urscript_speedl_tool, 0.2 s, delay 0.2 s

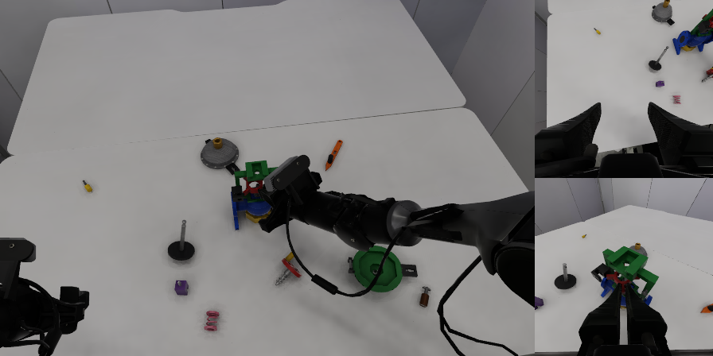R -2 582 407, -64 49 60, 68 0 73, 4. L -295 514 177, 0 87 50, 100 0 -1, 72. Camera 688, 0 80 60, 100 0 0

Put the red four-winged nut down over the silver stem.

speedl(in_tool([0.002, 0.000, -0.001, 0.00, 0.00, 0.00]), a=5) # right
rq_move(255) # right
speedl(in_tool([0.000, 0.000, 0.000, 0.00, 0.00, 0.00]), a=5) # left
rq_move(69) # left
